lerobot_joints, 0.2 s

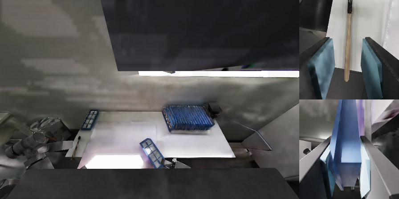R joints 93 -83 21 40 5 55 -87, 251 -82 32, 44 90 -1, -1 0 -100, 17. L joints -97 -104 58 -126 5 101 26, 329 537 104, 42 6 -91, 17 -99 1, 25. Torso joints 14. Base. Camera 72 2 775, 71 0 -70, 0 -100 -1
{"right_j1.pos": 93.0, "right_j2.pos": -82.9, "right_j3.pos": 21.5, "right_j4.pos": 39.6, "right_j5.pos": 5.4, "right_j6.pos": 55.3, "right_j7.pos": -87.4, "right_grip.pos": 21, "left_j1.pos": -96.7, "left_j2.pos": -103.7, "left_j3.pos": 58.3, "left_j4.pos": -125.7, "left_j5.pos": 4.8, "left_j6.pos": 101.2, "left_j7.pos": 26.3, "left_grip.pos": 31, "t1.pos": 13.9, "forward.pos": 0.0, "left.pos": 0.0, "turn_left.pos": 0.0}

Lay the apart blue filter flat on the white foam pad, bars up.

{"right_j1.pos": 93.5, "right_j2.pos": -84.0, "right_j3.pos": 21.0, "right_j4.pos": 36.9, "right_j5.pos": 5.9, "right_j6.pos": 56.8, "right_j7.pos": -87.5, "right_grip.pos": 0, "left_j1.pos": -96.7, "left_j2.pos": -103.7, "left_j3.pos": 58.3, "left_j4.pos": -125.7, "left_j5.pos": 4.8, "left_j6.pos": 101.2, "left_j7.pos": 26.3, "left_grip.pos": 30, "t1.pos": 13.9, "forward.pos": 0.0, "left.pos": 0.0, "turn_left.pos": 0.0}
